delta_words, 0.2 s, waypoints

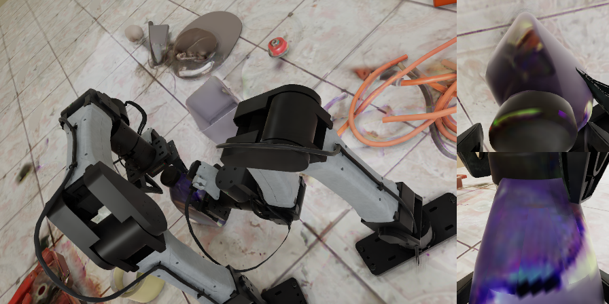R -409 601 391, -91 12 39, 39 0 92, 67. L -437 532 396, 1 100 -5, 91 1 41, 72. Camera 708, -39 72 57, 88 48 0

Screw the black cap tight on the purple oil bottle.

R close 15 L left 4 up 16 away 9 tipaway 5 ccw 16 tipleft 2 open 1
